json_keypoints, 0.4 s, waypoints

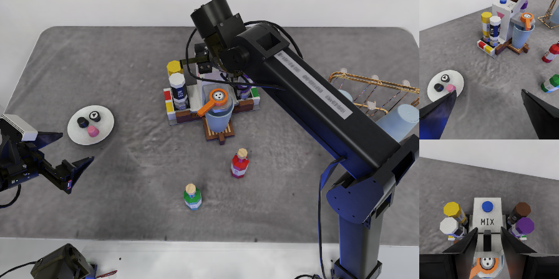R 455 -5 256, 68 14 -72, 21 -98 0, 30. L 234 292 224, 65 -45 -61, -56 -83 2, 94. Camera -1 -3 726, 46 2 -89, 2 -100 -1
{"right": {"points": [373.4, -22.1, 341.6, 450.1, 19.4, 255.5, 460.5, -29.4, 255.7]}, "left": {"points": [156.0, 345.8, 297.3, 201.6, 244.5, 224.5, 265.7, 339.0, 222.7]}}

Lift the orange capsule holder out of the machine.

{"right": {"points": [363.0, -26.8, 354.8, 447.0, 17.4, 277.3, 457.9, -31.5, 277.4]}, "left": {"points": [156.0, 345.7, 297.4, 201.7, 244.5, 224.4, 265.7, 339.1, 222.7]}}
